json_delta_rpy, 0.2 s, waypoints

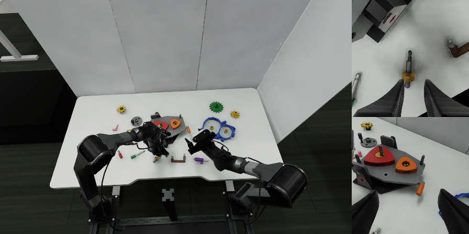R 276 -118 160, 77 46 -44, 56 -82 11, 72. L 231 63 61, -7 0 -100, -58 -81 4, 24. Camera -154 -43 970, 56 1 -83, -2 -100 -2

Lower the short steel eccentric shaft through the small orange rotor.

{"right": {"position": {"x": -0.1, "y": -0.1, "z": -0.4}, "rotation": {"roll": -0.3, "pitch": 0.0, "yaw": 0.1}}, "left": {"position": {"x": 11.1, "y": -1.5, "z": -2.4}, "rotation": {"roll": 1.4, "pitch": -2.9, "yaw": -4.0}, "grip": 0.25}}
